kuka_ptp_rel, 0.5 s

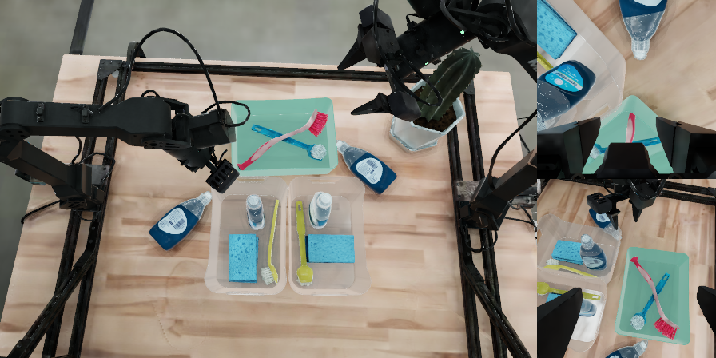R joints -30 98 123 -82 -28 -36, 120 -100 364, -16 66 -73, 97 24 0, 79. L joints 10 87 67 -57 0 -39, 50 148 138, 4 -28 -96, 66 73 -19, 61. Camera -221 19 939, 30 1 -95, 5 -100 0

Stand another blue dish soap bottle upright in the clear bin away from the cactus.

R: GRIP(79.4)
L: PTP_REL {A1 -31.40, A2 -15.92, A3 -24.86, A4 7.76, A5 -20.12, A6 -28.20}
L: GRIP(79.7)
